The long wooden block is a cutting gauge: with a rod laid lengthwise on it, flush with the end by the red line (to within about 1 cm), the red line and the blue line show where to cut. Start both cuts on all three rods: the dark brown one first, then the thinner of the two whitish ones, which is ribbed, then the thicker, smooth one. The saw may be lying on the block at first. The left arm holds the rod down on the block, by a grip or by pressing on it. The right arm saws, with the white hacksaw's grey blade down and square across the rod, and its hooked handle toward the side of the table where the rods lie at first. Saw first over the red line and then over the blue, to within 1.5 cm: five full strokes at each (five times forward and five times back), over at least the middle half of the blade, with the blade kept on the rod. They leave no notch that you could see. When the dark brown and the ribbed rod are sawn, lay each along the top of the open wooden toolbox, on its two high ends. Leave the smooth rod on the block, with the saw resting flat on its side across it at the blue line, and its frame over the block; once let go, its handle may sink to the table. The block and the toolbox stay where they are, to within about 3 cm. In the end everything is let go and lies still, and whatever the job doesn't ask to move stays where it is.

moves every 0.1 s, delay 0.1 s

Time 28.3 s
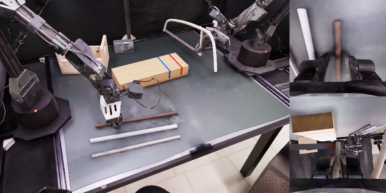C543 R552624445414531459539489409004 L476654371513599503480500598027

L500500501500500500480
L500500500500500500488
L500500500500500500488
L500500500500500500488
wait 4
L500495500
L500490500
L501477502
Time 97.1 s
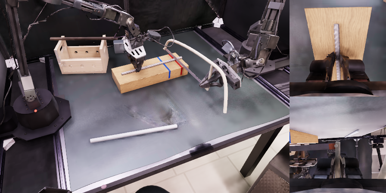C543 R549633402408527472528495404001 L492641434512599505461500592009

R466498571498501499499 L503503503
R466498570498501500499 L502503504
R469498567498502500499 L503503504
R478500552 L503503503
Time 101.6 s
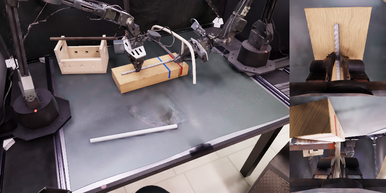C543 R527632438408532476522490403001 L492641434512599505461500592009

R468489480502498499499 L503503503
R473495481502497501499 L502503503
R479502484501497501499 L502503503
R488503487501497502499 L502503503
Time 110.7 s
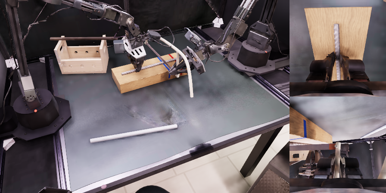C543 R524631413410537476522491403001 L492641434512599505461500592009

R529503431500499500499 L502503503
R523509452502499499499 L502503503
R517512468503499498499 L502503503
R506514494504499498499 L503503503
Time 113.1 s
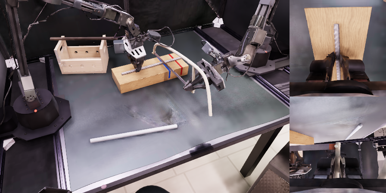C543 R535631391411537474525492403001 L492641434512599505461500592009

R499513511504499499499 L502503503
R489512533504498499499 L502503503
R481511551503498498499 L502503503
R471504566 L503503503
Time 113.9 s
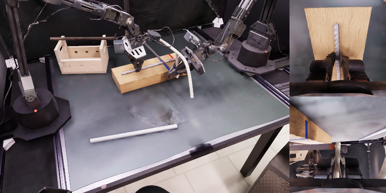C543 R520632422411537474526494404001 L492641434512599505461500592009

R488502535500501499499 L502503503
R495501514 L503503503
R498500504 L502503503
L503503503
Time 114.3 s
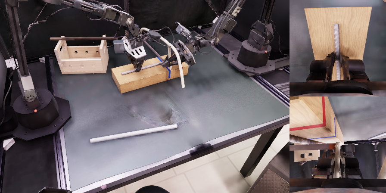C543 R516633431411538475524494403001 L492641434512599505461500592009

L502503503
L502503503
L502503503
L502503503
L503503503
L503503503
L502503503
L502503503
L503503503
L502503503
R502494501 L502503503
R505488502 L502503503
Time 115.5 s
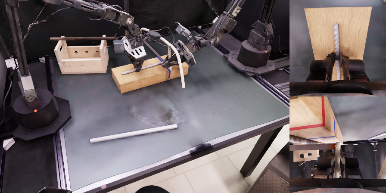C543 R517633431411538475525494403001 L492641434512599505461500592009

R520480508499500501499 L503503503
R535477514499500502499 L502503503
R547480521499501503499 L502503503
R555486525499501503499 L503503503
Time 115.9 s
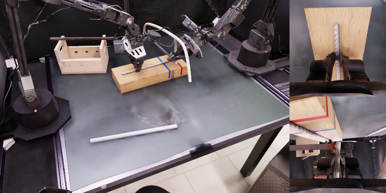C543 R524626434410536474525493403001 L492641434512599505461500592009

R553494523499501502499 L501500503
R548499521499501502499 L499497501
R539504516 L495486501
R532506513500501501499 L490477501
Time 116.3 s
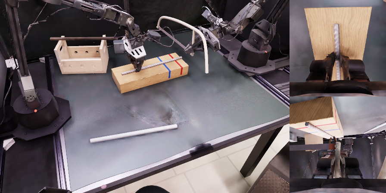C543 R543621443408531474524492403001 L492641434512599505461500592009

R521508509 L481462502
R513509505 L476450506501499497491
R507508503 L466442511502499496491
R504507502 L456440513502499496491
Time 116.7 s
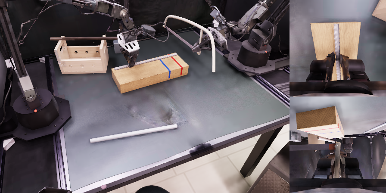C543 R549623445408530475524492403001 L482631434509600503462501593009

R502505501 L446445516502502496491
R501505501 L439451519502504496491
R501505501 L435460521502506496491
R501505501 L433465522502508497491
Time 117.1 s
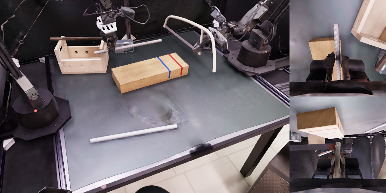C543 R549623445408530475524492403001 L464617438510599502468501595009

R501506501 L431473522502510497491
R501504501 L430479523502510497491
L431487524502511497491
L431492524502511497491
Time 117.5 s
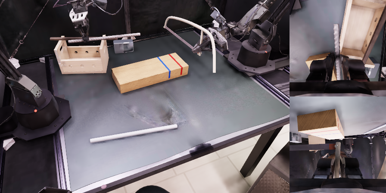C543 R549624445408531475524492403001 L435611446511599500485502599009

L438497524502510497491
L445502524502509498491
L460509521503506498491
L471513518503502498491
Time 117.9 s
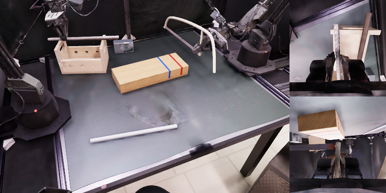C543 R549624445408531475523492403001 L414615452512599497498503600009

L485513513503500498491
L494513507502499498491
L500511504502499498491
L502509503502499498491
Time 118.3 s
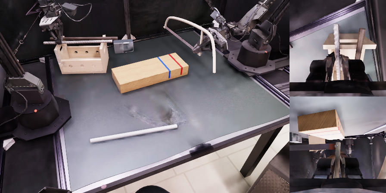C543 R549624445408531475523492403001 L409621454512599498499502600009

L501506504502499498491
L501505503
L500504503
L501504503
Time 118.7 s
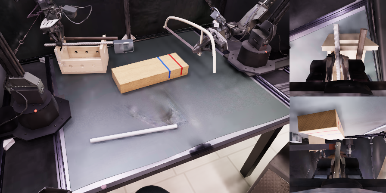C543 R549624445408531475524492403001 L410622455513599499499501600009

L501503504
L500504503
L500503503
L500503503
L501504503
L501503504
L501503503
L501504503
L501504503
L500504504
L501504503
L501502503501500499517
L501499504502499499517
L501494503501499499513
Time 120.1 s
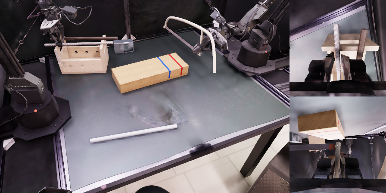C543 R549624445408531475524492403001 L410623455513599499499501600024

L501487501
L506477495
L510467491503499499500
L520463477504500500500
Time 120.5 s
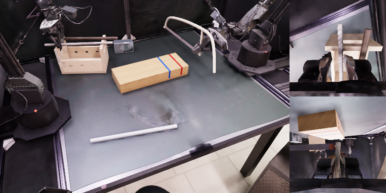C543 R549624445408531475524492403001 L410621452513599497498504600025

L528462465504501500500
L537471449503501499500
L541479439502500499500
L542487435502499499500
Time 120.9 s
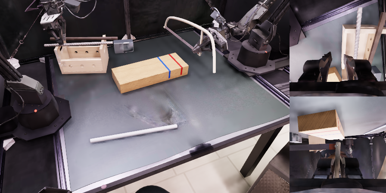C543 R549624445408531475524492403001 L420611438513599499496501600025

L543492433502499499500
L542499433501498499500
L543503432501498499500
L542508433501498499505
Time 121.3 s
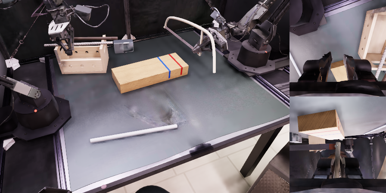C543 R549624445408531475524492403001 L435609414513599501491500600025

L542511434501499499505
L542516435501499499506
L542518435501498498500
L541524436501498499500
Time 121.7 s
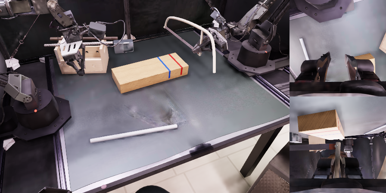C543 R549624445408531475524492403001 L450614391513599501485501599032

L540529437500498499500
L538535441500498499500
L536538445
L531538455500499499500
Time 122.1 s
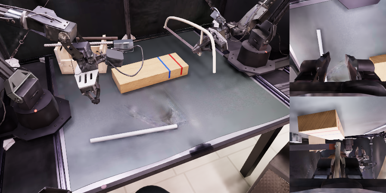C543 R549624445408531475524492403001 L463625369513599502481501598032

L526538462
L520533474
L515529481
L510520489
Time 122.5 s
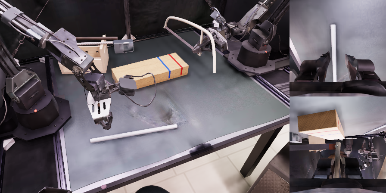C543 R549624445408531475524492403001 L472641356512599502480500598032

L506513494
L504505497
L503501498
L503498498
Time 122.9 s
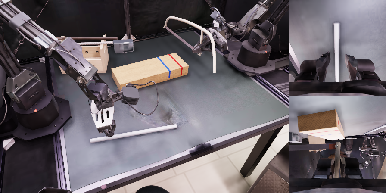C543 R549624445408531475524492403001 L472645356512599502480500598032

L503498498
L503498498
L503498498
L502498498
L502497498
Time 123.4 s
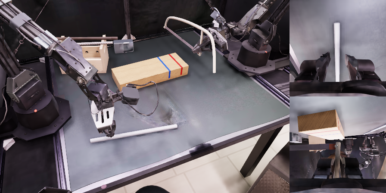C543 R549624445408531475524492403001 L473645355513599502480501598032

L502498499
L502498499
L502498499
L501498500
L502498500
hold
L502499500
hold
L501501500
L501503500
L502509500
L501515500
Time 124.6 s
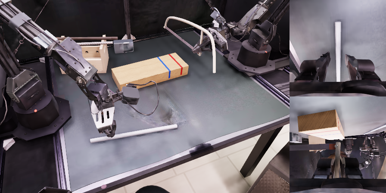C543 R549624445408531475524492403001 L474645355514599501480501598032

L499518501
L496520502
L495519503
L495517503
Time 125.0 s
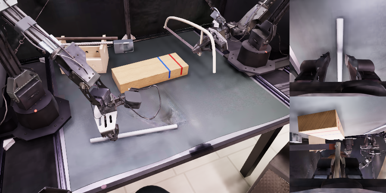C543 R549624445408531475524492403001 L475649354515599501480502598032

L494515503
L494514503
L493511503
L493509503
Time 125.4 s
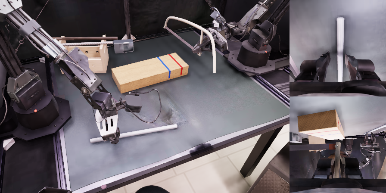C543 R549624445408531475524492403001 L476652354515599501480502598032

L494507503
L493506503
L494505503
L493505503
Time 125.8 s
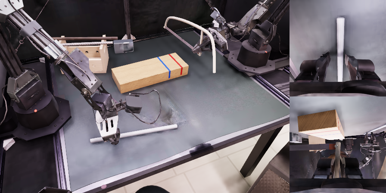C543 R549624445408531475524492403001 L475653354515599501480502598032

L495504502501500501467
L497503502501500501467
L498501501501500501481
L498501501501500501487
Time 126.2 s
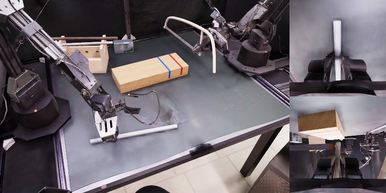C543 R549624445408531475524492403001 L474654355514599502480501598013

L499501500500500500487
L499501500500500500487
L498501500
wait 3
L499496500
L499491500
L501477502
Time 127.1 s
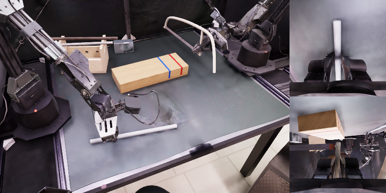C543 R549624445408531475524492403001 L474654355514599502480500598013

L504465504
L511452517
L517444531498499496490
L522449551498495496490
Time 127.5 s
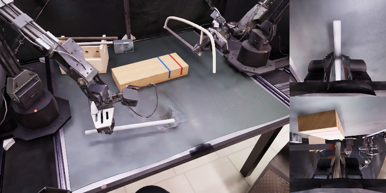C543 R549624445408531475524492403001 L472644359510599503482498598013

L524455563499492496490
L526465572499491496490
L526471576499491496490
L527478579499490496490
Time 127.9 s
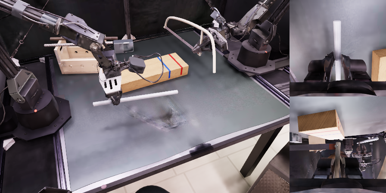C543 R549624445408531475524492403001 L477633381510599504476499597013

L527483580500490496490
L527489579500490496490
L528492580500491496490
L527497575500493496490
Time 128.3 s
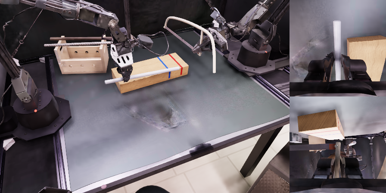C543 R549624445408531475524492403001 L483631408510599504467500594013

L525501570501494496490
L524506556501496496490
L522509545502497495490
L518509529502499495490
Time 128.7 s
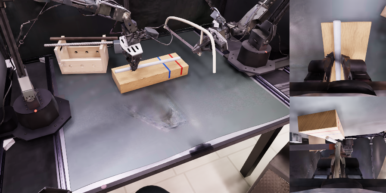C543 R549624445408531475524492403001 L489637430508600503461500592013

L514507518502499495490
L511503511502499496490
L508501509502499496490
L506500508502499496490
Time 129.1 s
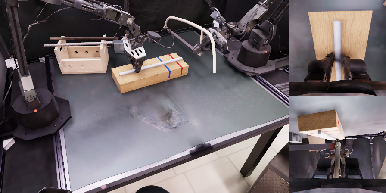C543 R549624445408531475524492403001 L491641433510599504461500592013

L505502507501499497490
L504501506501499497490
L503501506
L503501506
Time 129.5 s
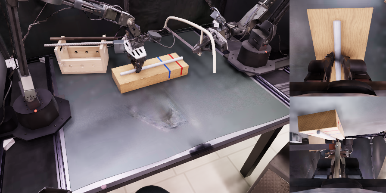C543 R549624445408531475524492403001 L492641433511599505462500592013

L502501506
L502501505
L502501505
L502501505
L503500505
L503500505
L502501505
L502501505
L502501505
L502501505
R496502498 L502501505
R492503496 L502501505
R480504491501500499499 L502501505
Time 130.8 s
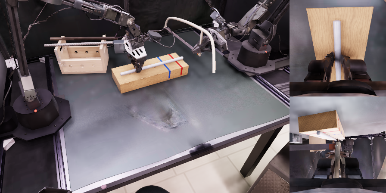C543 R549625445408532476523492403001 L492641434511599505462500592013

R469504484 L503500505
R463505481500499499499 L502501505
R462506481 L502501505
R468508485 L502501505
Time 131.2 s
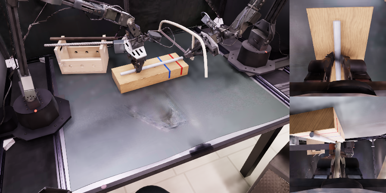C543 R538628440409535476522492403001 L492641434511599505462500592013

R475508486 L502501505
R485507491 L502501505
R490505493 L502501505
R495501495 L502500505
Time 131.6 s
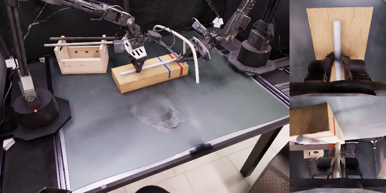C543 R531631438409534477522492403001 L492641434511599505462500592013

R499501496 L502501505
R504501490499500499499 L502501505
R507503483499501499499 L502501505
R514500463498501499499 L502501505
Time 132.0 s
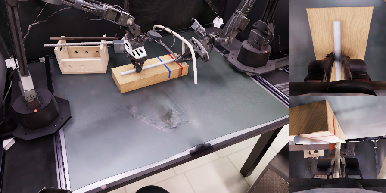C543 R531631437408533478521492402001 L492641434512599505462500592013

R520498444497501500499 L502501505
R528496425497499500499 L502501505
R532496418497498500499 L502501505
R533498423497498499499 L502501505
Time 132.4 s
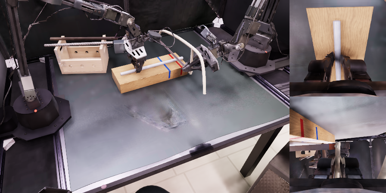C543 R538630417408532478520491402001 L492641434512599505462500592013

R532501432498499499499 L502501505
R525505453500499499499 L502501505
R519507469502499499499 L502501505
R508508496502499498499 L502501505
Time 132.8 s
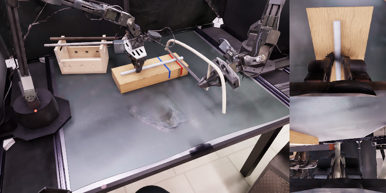C543 R548631396409533476523493403001 L492641434512599505462500592013

R500507513502499499499 L501501505
R491506534502498499499 L502501505
R482504553 L501502505
R473498566499500499499 L502501505
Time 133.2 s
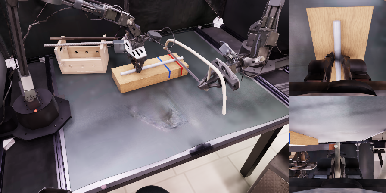C543 R546634403410535474526498404001 L492641434512599505462500592013

R470496570498500499499 L502501505
R471495569497501500499 L502501505
R474496565 L501501505
R483497549498501499499 L501501505
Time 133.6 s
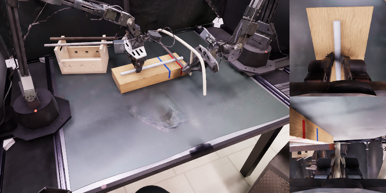C543 R534632427409533475525495403001 L492641434512599505462500592013

R490499537498501499499 L501501505
R501500510498501499499 L502501505
R507501492498502499499 L502501505
R516499466497501499499 L502501505
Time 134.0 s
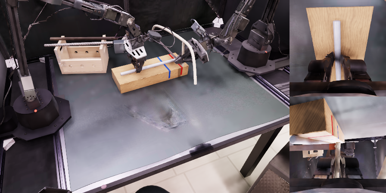C543 R530632436408533478521493402001 L492641434512599505462500592013

R523497446497500500499 L502501505
R530497427497498500499 L502501504
R532495419496498500499 L502501505
R532497424498499499499 L501501505
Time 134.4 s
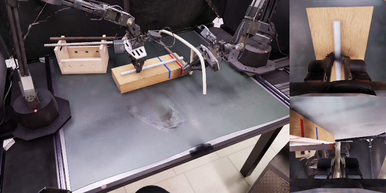C543 R538630418408532477521491403001 L493641434512599505462500592013

R532501432499499499499 L502501505
R525505453500499499499 L502501504
R519507469501499498499 L502501504
R508508496502499498499 L502501505
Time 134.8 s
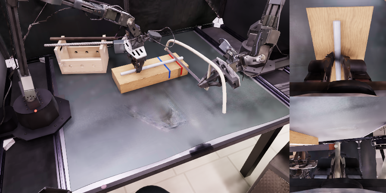C543 R548631396409533475524493403001 L493641434512599505462500592013

R501508514503499499499 L502501505
R491506535 L502501504
R482505552501499499499 L502501505
R473498565 L501501505
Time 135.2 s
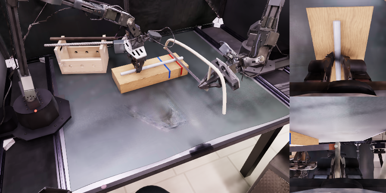C543 R546634403410535474527498404001 L493641434512599505462500592013

R470496571498500499499 L502501504
R471495569497500500499 L502501504
R473495565 L502501504
R482497549498501499499 L501501505
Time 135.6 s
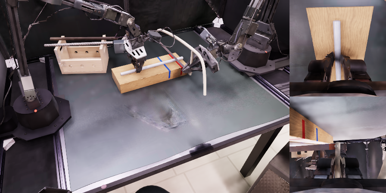C543 R533632427409533474525495403001 L493641434512599505462500592013

R490499536498502499499 L502501504
R498500516 L502501504
R501500506 L502501505
R503500500 L501501505
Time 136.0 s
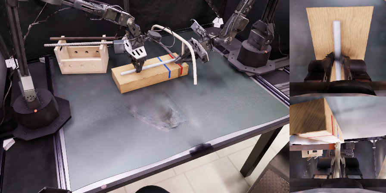C543 R530632436409533476523493403001 L493641434512599505462500592013

R503500500 L502501504
R503500500 L502501505
R503500500 L502501504
R503500499 L502501504
